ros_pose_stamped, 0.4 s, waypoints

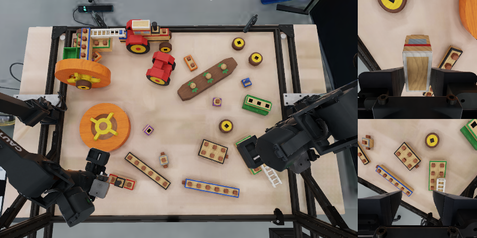R -128 -233 253, -10 15 -98, 44 -88 -18, 51. L -232 218 113, -8 -26 -96, 96 -29 0, 31. Camera -172 -22 805, 20 0 -98, -1 -100 0
right_pose: {position: {x: -0.1281, y: -0.2331, z: 0.2533}, orientation: {x: -0.968, y: -0.233, z: 0.032, w: 0.086}}
right_gripper: {position: 0.0511}
left_pose: {position: {x: -0.2323, y: 0.2184, z: 0.1132}, orientation: {x: 0.797, y: 0.589, z: -0.110, w: 0.080}}
left_gripper: {position: 0.0311}

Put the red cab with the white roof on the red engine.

right_pose: {position: {x: -0.1279, y: -0.2331, z: 0.2534}, orientation: {x: -0.968, y: -0.234, z: 0.032, w: 0.087}}
right_gripper: {position: 0.0519}
left_pose: {position: {x: -0.2321, y: 0.2184, z: 0.1031}, orientation: {x: 0.795, y: 0.591, z: -0.108, w: 0.080}}
left_gripper: {position: 0.0000}
